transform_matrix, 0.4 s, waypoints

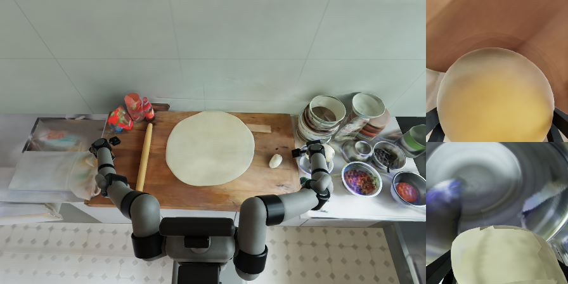R 488 -556 61, 22 -35 -91, 98 8 21, 63. L 469 561 29, 2 17 -99, -66 -74 -14, 80. Camera -129 -49 1236, 51 2 -86, 2 -100 -1
right matrix: 0.000 0.975 0.220 0.488 0.932 0.079 -0.353 -0.556 -0.362 0.205 -0.909 0.061; gripper: 0.063
left matrix: 0.751 -0.660 0.024 0.469 -0.653 -0.738 0.170 0.561 -0.095 -0.143 -0.985 0.029; gripper: 0.080

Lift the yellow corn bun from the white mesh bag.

right matrix: 0.006 0.975 0.223 0.489 0.931 0.076 -0.356 -0.556 -0.364 0.210 -0.907 0.060; gripper: 0.061
left matrix: 0.751 -0.660 0.022 0.469 -0.654 -0.738 0.164 0.557 -0.092 -0.137 -0.986 0.029; gripper: 0.071
